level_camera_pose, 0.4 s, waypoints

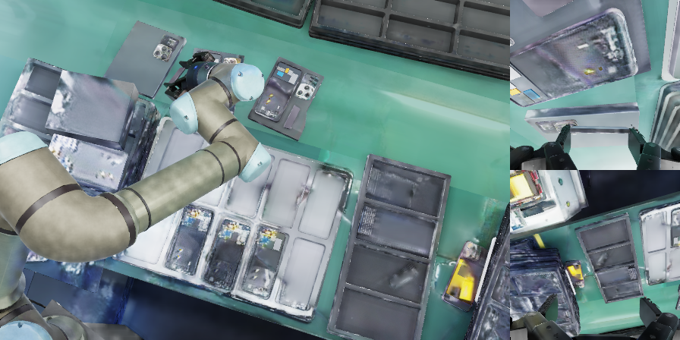R 249 961 -79, 27 88 38, -83 1 56, 88. L -195 1307 604, -58 72 38, -55 -1 -83, 64. Camera 1383, 0 96 27, 100 0 0
R562740230527588538417501556088 L451827401442572538445499417064

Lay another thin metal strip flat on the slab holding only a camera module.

L433832408431567527463500407054
